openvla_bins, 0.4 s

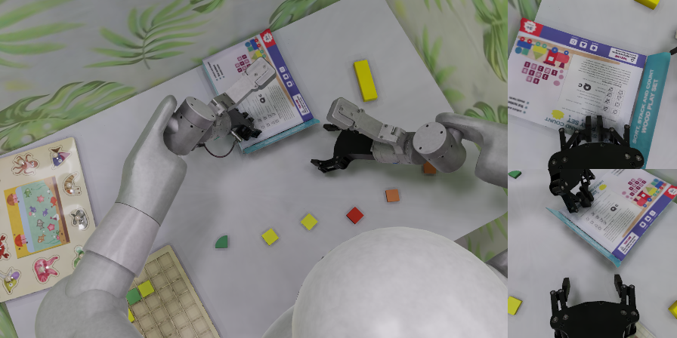R 144 -48 1117, -66 -6 75, 34 -91 24, 71. L -17 -102 1137, 36 -14 92, 71 69 -17, 9. Camera 1124, 0 -26 -97

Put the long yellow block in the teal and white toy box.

142 137 123 129 127 143 255 128 128 128 128 128 128 35
